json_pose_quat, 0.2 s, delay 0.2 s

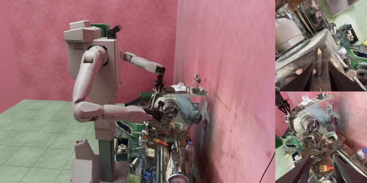R 500 -190 319, 40 85 -35, 82 -50 -28, 45. L 472 361 312, -7 -9 -99, -87 49 2, 31. Base. Head 5 60. Camera 497 -1635 1024, -11 93 -34, 99 12 0
{"right": {"position": [0.500, -0.190, 0.319], "rotation": [0.374, -0.751, -0.330, -0.433], "gripper": 0.045}, "left": {"position": [0.472, 0.361, 0.312], "rotation": [0.053, 0.503, -0.863, 0.020], "gripper": 0.031}, "base": [0.000, 0.000, 0.000], "head": [0.089, 1.050]}

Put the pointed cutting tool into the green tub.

{"left": {"position": [0.475, 0.360, 0.312], "rotation": [0.044, 0.503, -0.863, 0.024], "gripper": 0.032}}
